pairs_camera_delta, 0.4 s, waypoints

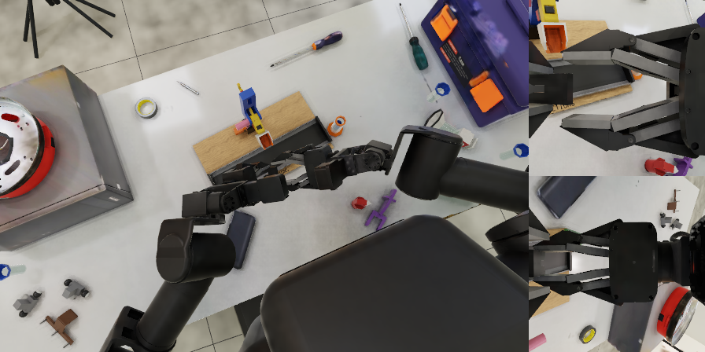R 37 -8 692, -85 14 51, -25 -96 -16, 44. L -1 -2 720, 48 -27 84, 26 95 16, 27. Camera 893, 0 -19 -98

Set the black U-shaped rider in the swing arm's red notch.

R: position x=-7 y=+2 z=+7 rotation rx=-0.3 ry=+0.2 rz=-0.1 grip=-1 | L: position x=+0 y=+0 z=+0 rotation rx=+0.0 ry=+0.0 rz=+0.1 grip=-27
